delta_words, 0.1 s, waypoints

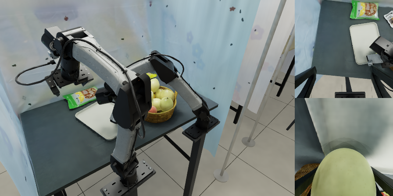R -94 681 805, 29 93 21, -81 11 58, 75. L -289 389 620, -33 86 38, 75 0 66, 98. Camera 719, 0 58 82, 100 1 0

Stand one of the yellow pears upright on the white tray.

R left 3 down 10 away 2 tipaway 0 close 10 L right 0
